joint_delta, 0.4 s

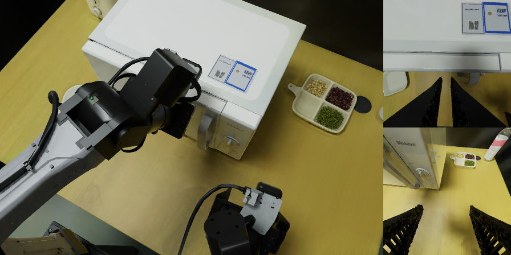R joints 47 65 48 -30 31 28, 275 -66 177, 77 7 -63, 9 -100 1, 89. L joints -18 85 87 -58 -10 -14, 366 146 240, 57 0 -82, -1 -100 0, 19. Camera 148 2 765, 34 17 -93, 46 -89 0

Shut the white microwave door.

R500500500500500500501 L478458546398486476519
